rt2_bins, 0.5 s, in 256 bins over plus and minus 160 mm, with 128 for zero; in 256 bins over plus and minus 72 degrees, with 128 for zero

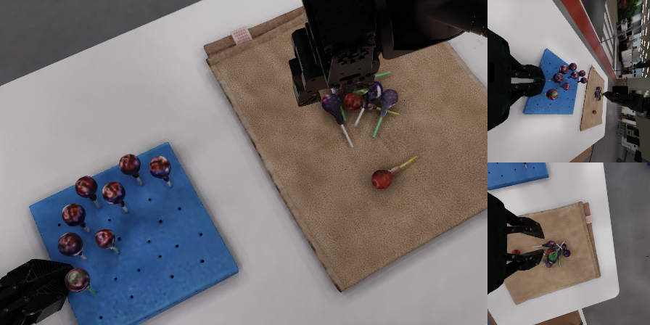R 532 -243 84, 15 -22 -96, -25 -95 18, 31. L 491 147 27, 28 -73 -62, -94 -34 -3, 0. Camera 236 38 745, 36 -19 -91, -46 -89 0

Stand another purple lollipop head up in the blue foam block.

0 133 124 119 135 126 129 172 128 128 128 128 128 128 255
